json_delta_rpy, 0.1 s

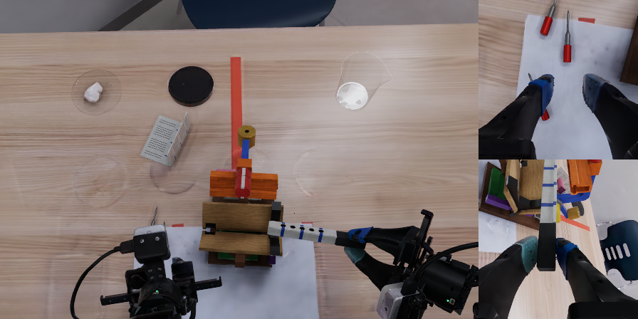R 240 -153 146, 50 80 -34, 69 -13 72, 15. L 229 114 48, 54 8 -84, 13 -99 -1, 26. Camera 125 2 814, 33 -1 -94, -3 -100 0

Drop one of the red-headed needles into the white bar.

{"right": {"grip": 0.04}, "left": {"position": {"x": 2.6, "y": 0.9, "z": -5.9}, "grip": 0.29}}
